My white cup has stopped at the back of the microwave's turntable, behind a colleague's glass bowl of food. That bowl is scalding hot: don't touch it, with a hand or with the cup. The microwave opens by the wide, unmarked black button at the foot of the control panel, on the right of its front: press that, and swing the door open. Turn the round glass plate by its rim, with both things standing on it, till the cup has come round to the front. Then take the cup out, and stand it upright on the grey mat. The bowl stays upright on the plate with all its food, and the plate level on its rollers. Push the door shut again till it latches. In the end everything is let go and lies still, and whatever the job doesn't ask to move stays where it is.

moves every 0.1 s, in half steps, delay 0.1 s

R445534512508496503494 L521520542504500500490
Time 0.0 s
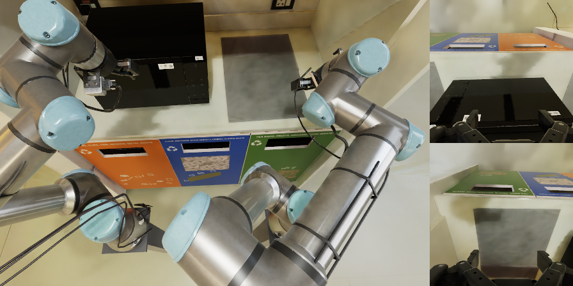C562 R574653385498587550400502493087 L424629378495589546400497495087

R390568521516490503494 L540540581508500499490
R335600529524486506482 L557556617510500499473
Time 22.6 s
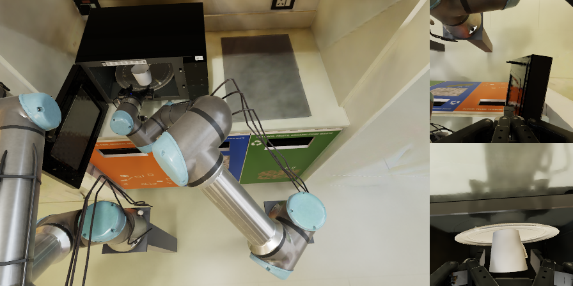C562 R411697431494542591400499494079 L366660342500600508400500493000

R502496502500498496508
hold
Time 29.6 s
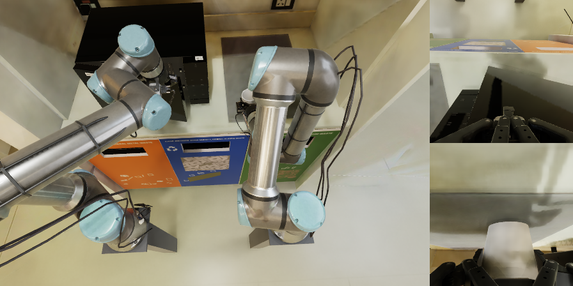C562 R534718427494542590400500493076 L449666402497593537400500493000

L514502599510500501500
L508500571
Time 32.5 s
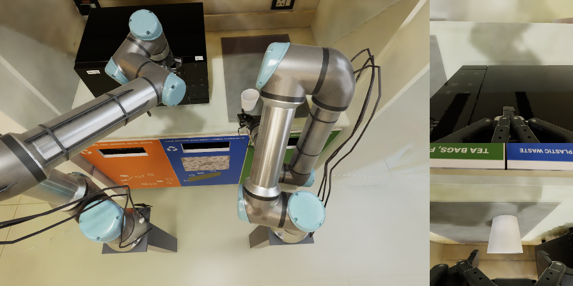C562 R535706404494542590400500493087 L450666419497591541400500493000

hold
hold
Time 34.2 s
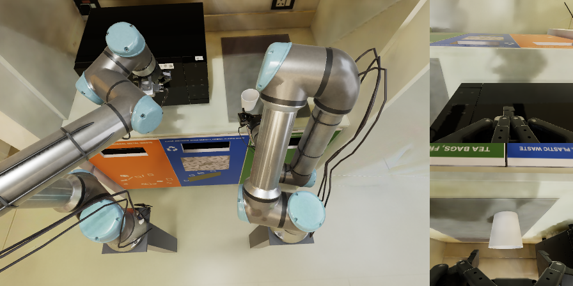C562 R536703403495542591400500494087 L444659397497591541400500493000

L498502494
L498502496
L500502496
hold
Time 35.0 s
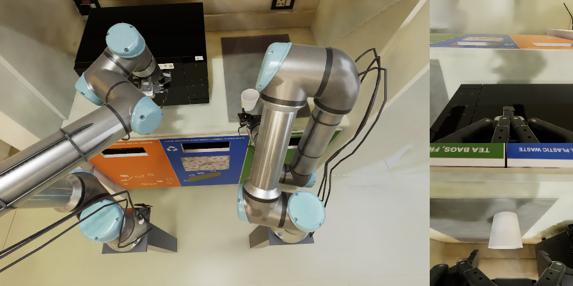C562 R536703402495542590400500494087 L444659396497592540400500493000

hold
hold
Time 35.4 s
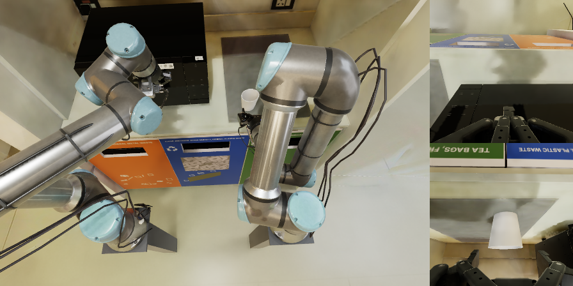C562 R536703402495542590400500494087 L444659396497592540400500493000

hold
hold
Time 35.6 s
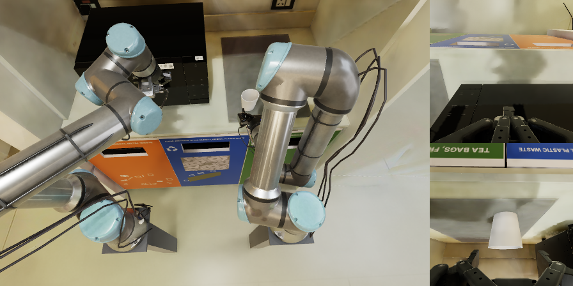C562 R536703402495542590400500494087 L444659396497592540400500493000

hold
hold
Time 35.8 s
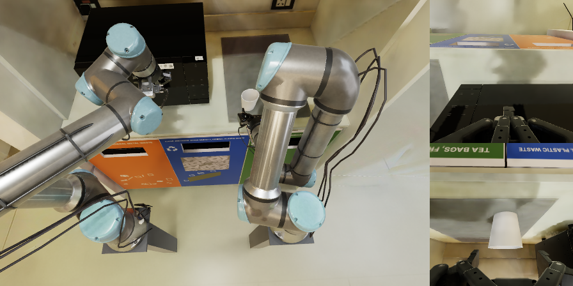C562 R536703402495542590400500494087 L444659396497592540400500493000

done
